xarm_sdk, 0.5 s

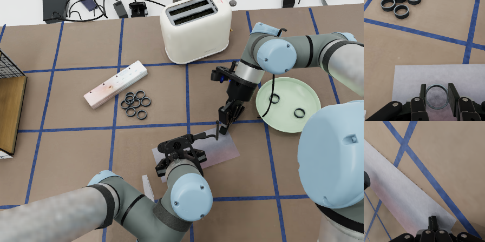R 517 -110 16, -61 36 -71, 45 -58 -68, 0. L 437 31 44, 59 18 -79, 29 -96 0, 31. Camera 181 -21 813, 42 4 -90, -3 -100 -6
right.set_servo_cartesian([517.2, -110.2, 15.6, -136.0, 10.9, 47.9])
right.set_gripper_position(3)
left.set_servo_cartesian([437.2, 31.0, 43.7, 180.0, -37.9, 16.9])
left.set_gripper_position(299)

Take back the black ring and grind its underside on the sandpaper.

right.set_servo_cartesian([517.2, -102.9, 80.8, -136.7, 21.1, 36.7])
right.set_gripper_position(388)
left.set_servo_cartesian([442.0, 23.4, 107.5, 149.5, -38.4, 41.7])
left.set_gripper_position(1)
